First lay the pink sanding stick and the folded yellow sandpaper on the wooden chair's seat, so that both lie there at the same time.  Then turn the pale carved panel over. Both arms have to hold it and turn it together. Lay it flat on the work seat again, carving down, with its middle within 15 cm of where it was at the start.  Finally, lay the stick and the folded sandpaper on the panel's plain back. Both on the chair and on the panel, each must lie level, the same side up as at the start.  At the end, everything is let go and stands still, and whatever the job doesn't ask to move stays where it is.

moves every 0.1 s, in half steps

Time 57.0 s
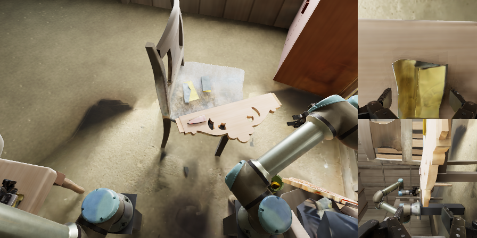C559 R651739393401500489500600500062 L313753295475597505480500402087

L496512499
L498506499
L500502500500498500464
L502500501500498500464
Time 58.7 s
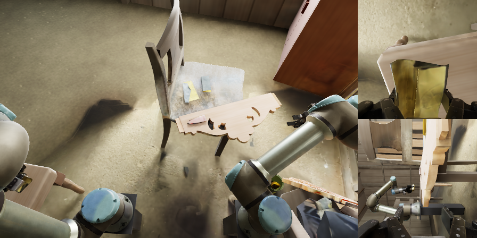C559 R651739393401500489500600500062 L333731312477597511457500410065

L615486603499540502490
L615486603499540502490
L615486601500542500490
L618486598500542500490
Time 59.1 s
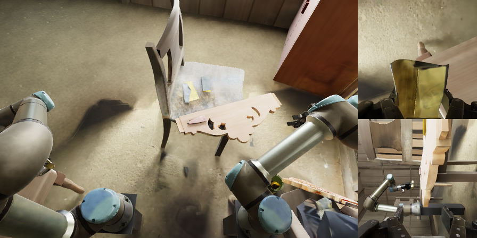C559 R651739393401500489500600500062 L354729331480597516435500424065

L621486594500542500490
L625486589502542501490
L627488584502542501490
L634490575500542500490
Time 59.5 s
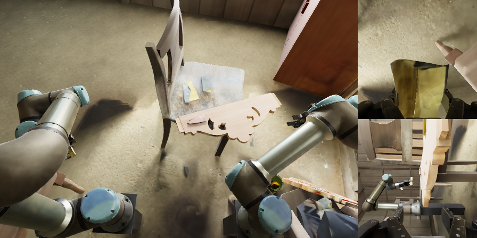C559 R651739393401500489500600500062 L376727347485597522418500443065

L637490572500542500490
L640490562500542500490
L643492559500542500490
L646494550500542500490
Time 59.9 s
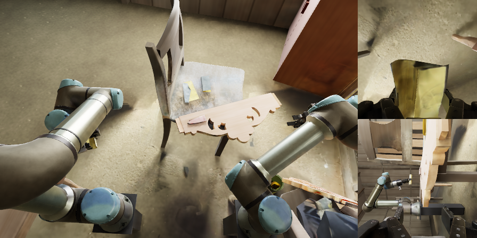C559 R651739393401500489500600500062 L402725358492597524406500467065

L648494544500544500490
L649496532500544500490
L652496529500542500490
L653498520500540500490
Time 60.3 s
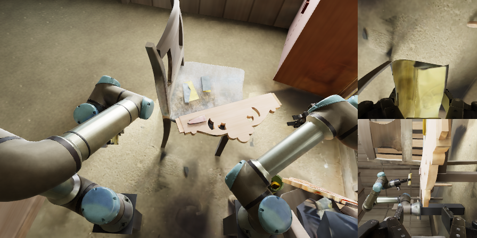C559 R651739393401500489500600500062 L429724365499597526400500494065

L652498516500540500490
L653500514500542500490
L655500515500542500490
L653500519502542501490
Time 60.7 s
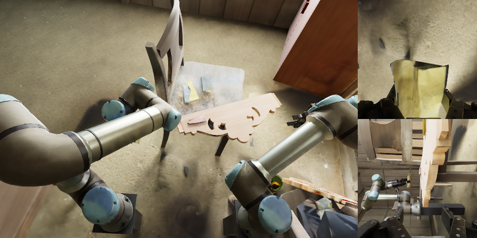C559 R651739393401500489500600500062 L456724367505597525402500520065

L655500521502542501490
L653500527500540500490
L652500529500540500490
L651500534500542500490
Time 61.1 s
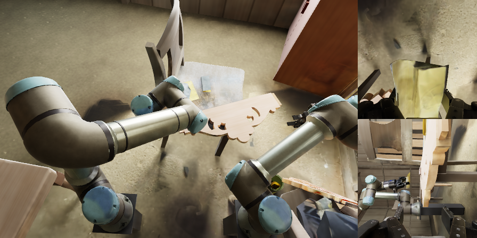C559 R651739393401500489500600500062 L484724372511597524410500544065

L649500538500542500490
L647502546500542500490
L646504548500542500490
L645504554500542500490
